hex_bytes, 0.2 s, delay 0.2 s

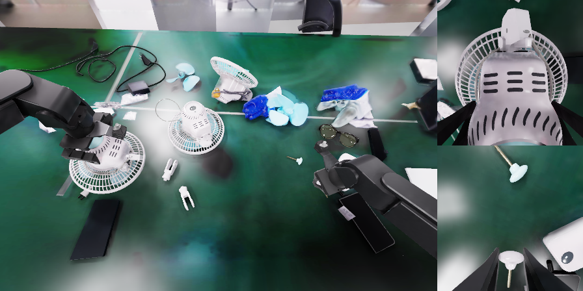R 304 578 206, -7 98 19, 93 0 36, 28. L -327 459 267, -1 100 1, -10 1 -99, 87. Base. Camera 633, -1 86 51, 100 1 0

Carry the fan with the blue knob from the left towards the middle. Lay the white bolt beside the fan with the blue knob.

6F872B7AC84B80D6ECFFF90F8B97658147E683389D800800800
